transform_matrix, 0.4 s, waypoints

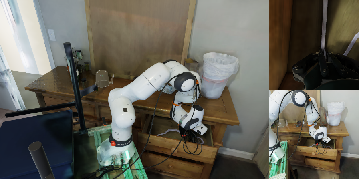R 525 54 -222, 5 5 -100, 33 94 6, 11. Camera -153 -713 817, 26 81 -52, 95 -30 0
matrix: -0.941 0.334 0.048 0.525 0.336 0.941 0.047 0.054 -0.029 0.060 -0.998 -0.222; gripper: 0.011

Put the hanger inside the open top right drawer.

matrix: -0.941 0.334 0.053 0.525 0.337 0.940 0.050 0.054 -0.033 0.065 -0.997 -0.226; gripper: 0.000
